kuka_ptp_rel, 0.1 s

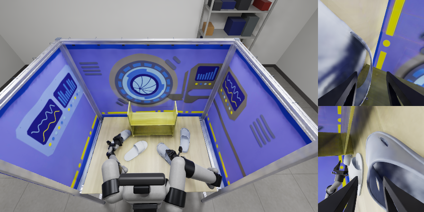R joints -6 64 -55 -99 115 1 -23, 364 -160 68, 67 62 -42, -23 -36 -90, 36. L joints 1 -3 38 -67 82 40 -3, 545 302 56, 94 -12 -33, 35 19 92, 42. Camera -128 -58 1310, 65 -2 -76, -3 -100 1

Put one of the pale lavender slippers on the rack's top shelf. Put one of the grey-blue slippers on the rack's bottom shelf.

R: PTP_REL {A1 -0.12, A2 -1.43, A3 0.33, A4 0.97, A5 -0.27, A6 0.28, A7 0.49}
R: GRIP(35.8)
L: PTP_REL {A1 -1.95, A2 0.87, A3 -0.84, A4 3.59, A5 -0.22, A6 -0.93, A7 -1.60}
L: GRIP(41.9)
